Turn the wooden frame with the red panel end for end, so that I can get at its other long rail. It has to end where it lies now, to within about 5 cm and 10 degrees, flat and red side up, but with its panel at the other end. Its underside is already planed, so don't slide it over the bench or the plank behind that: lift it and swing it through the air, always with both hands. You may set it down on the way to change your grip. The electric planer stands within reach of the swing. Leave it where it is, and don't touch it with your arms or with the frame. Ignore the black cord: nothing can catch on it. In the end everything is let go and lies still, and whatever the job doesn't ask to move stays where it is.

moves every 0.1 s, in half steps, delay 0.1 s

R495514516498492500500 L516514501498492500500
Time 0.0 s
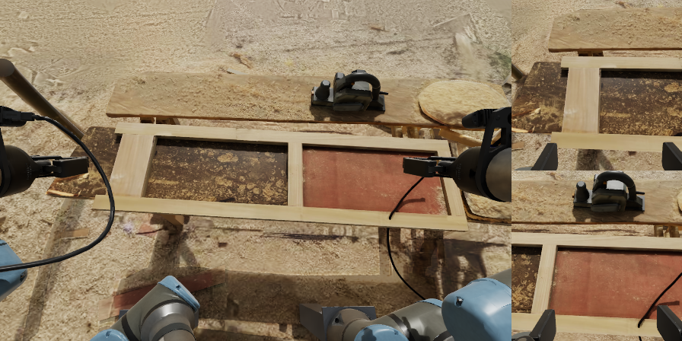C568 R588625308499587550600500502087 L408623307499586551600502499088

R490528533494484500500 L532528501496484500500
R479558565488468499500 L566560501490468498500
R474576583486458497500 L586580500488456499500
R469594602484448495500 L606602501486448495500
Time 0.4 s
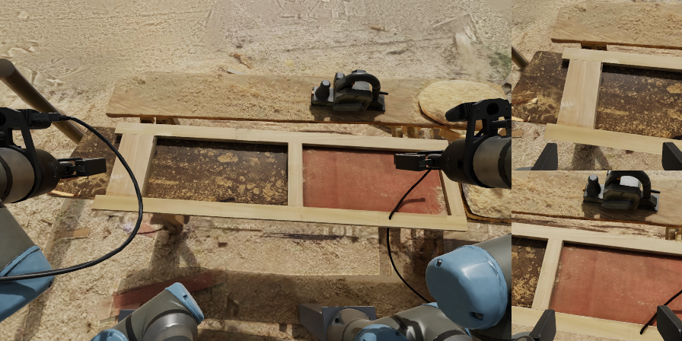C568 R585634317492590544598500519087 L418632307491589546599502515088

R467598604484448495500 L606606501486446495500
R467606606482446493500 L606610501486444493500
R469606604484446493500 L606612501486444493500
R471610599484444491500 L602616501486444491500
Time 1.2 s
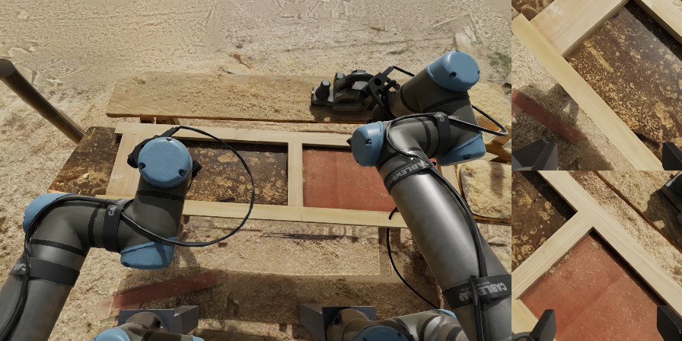C568 R574674353483597514564500577087 L455673307478596517565501576088

R476624585489444484500 L586630500491444486500
R476628579493444482500 L580634500493444484500
R477632575493446482500 L578636500493444484500
R481630567495448482500 L570634499495446484500
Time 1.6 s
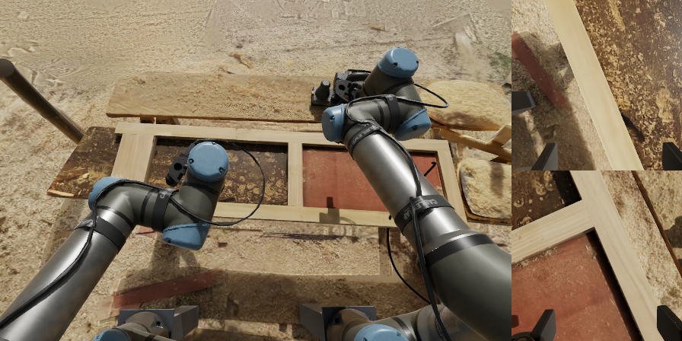C568 R570697367490599504534500594087 L470697307484598506535500594088

R483626561495450484500 L564630499497448486500
R486596545497460486500 L546600500500460490500
R490572533500472490500 L532574501500470492500
R495532514500486496500 L514534499500486496500
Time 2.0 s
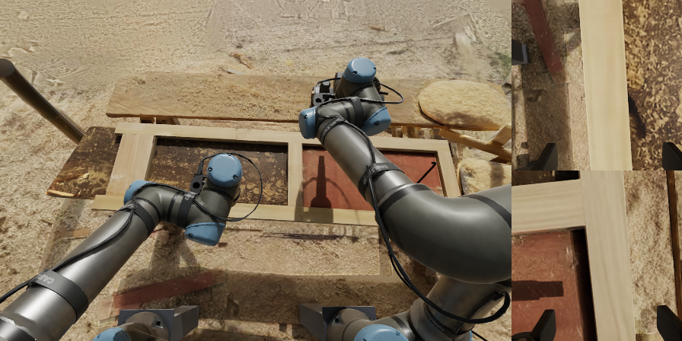C568 R567716376498600500508500600087 L479716307490599501508500600088

R498514508 L506516500498494498500
hold
hold
hold
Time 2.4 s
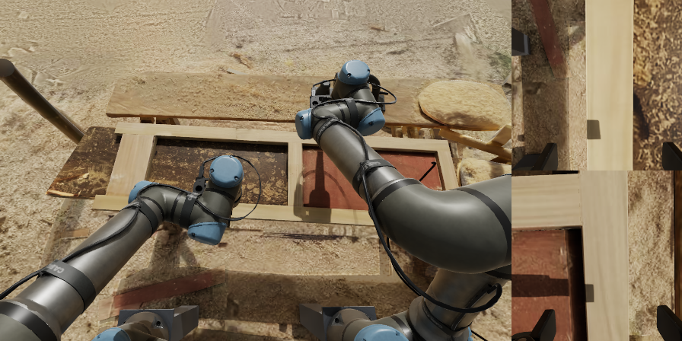C568 R567718377499600499506501600087 L480719307491600500506500600088

hold
R500510502 L498510502
R500522502 L498522502
R498542504502500500488 L496542502500502500487
R500554502500500500488 L496552502500502500487
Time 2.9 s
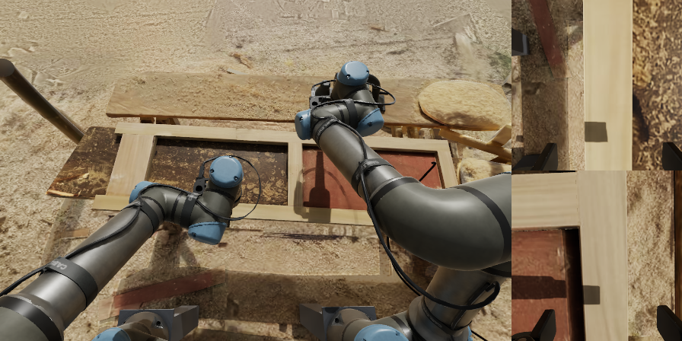C568 R567721377499600500506500600087 L479722308491600500506500600087

R500556500500500498480 L494554500500500500479
R500548500500500498491 L494548500500500500491
R500534500500500500485 L496534498500500500485
R498526500500500500493 L498524500500500500493
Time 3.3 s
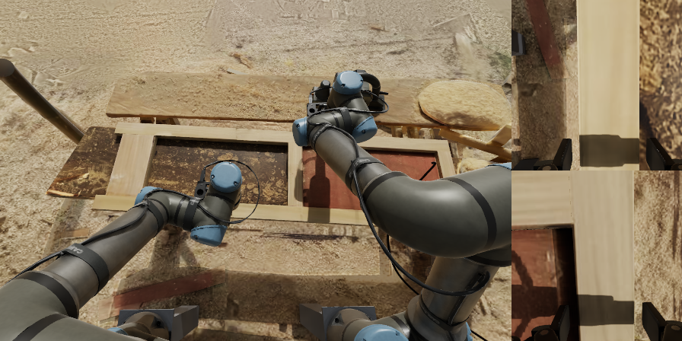C568 R567730378499600500506500600066 L478731308491600500507500600066

R498512498500500500488 L498510500500500500488
R500504500500500500495 L498506500500500500495
R500500498500500500490 L500500498500500500491
hold
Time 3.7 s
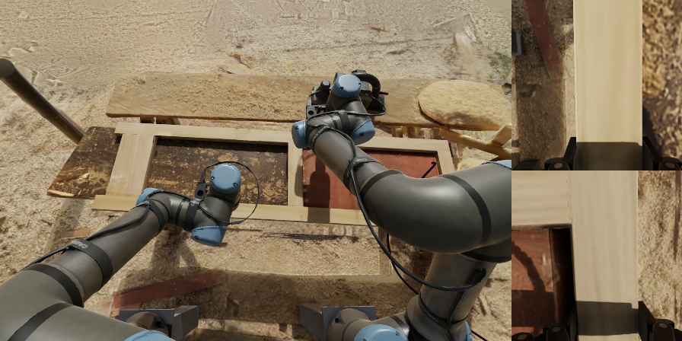C568 R567731377499600500506500600054 L478732308491600501507500600054

R500500500500500500491 L500500498500500500491
R500498500500500500495 L500498498500500500494
R500498500500500500460 L500498498500500500460
R500498500500500500460 L500498498500500500460
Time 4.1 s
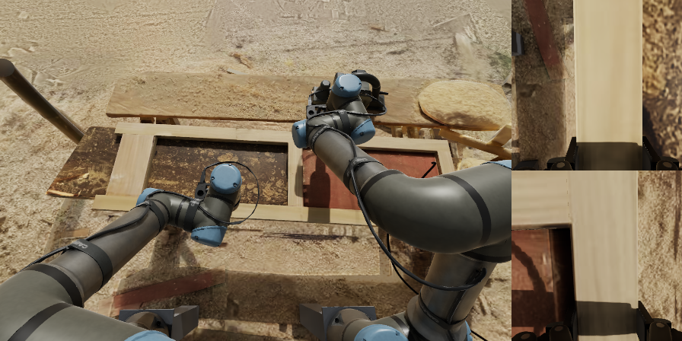C568 R567731377499600500506500600050 L478732308491600500507500600051

R500496500500502500460 L500498498500500500460
R500496500 L500496498
R500488500 L500490498
R500482502 L500484500
